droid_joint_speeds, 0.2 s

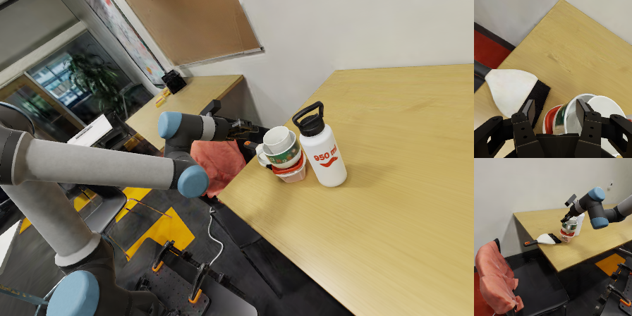R joints -204 -69 123 -186 -85 -36, 635 -110 220, 65 -19 -74, 12 -93 35, 52. Camera 184 -628 628, 46 69 -56, 48 -73 -50

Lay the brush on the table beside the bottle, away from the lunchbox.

[0.31, 0.27, -0.66, 1.14, 0.04, -0.87, 0.39]
